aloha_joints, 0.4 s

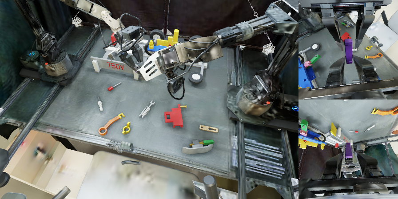R joints 26 1 12 -44 57 -105, -76 -10 220, 36 59 -73, -87 50 -3, 34. L joints 2 -3 25 -41 33 60, -59 14 191, -35 -63 -69, -87 50 -2, 20. Camera -563 -161 708, 57 15 -81, 25 -97 -1
[0.043, -0.055, 0.441, -0.721, 0.571, 1.045, 0.34, 0.446, 0.026, 0.212, -0.771, 1.001, -1.840, 0.57]

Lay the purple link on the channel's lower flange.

[0.046, -0.015, 0.442, -0.738, 0.571, 1.044, 0.10, 0.440, 0.035, 0.210, -0.763, 1.004, -1.843, 0.57]
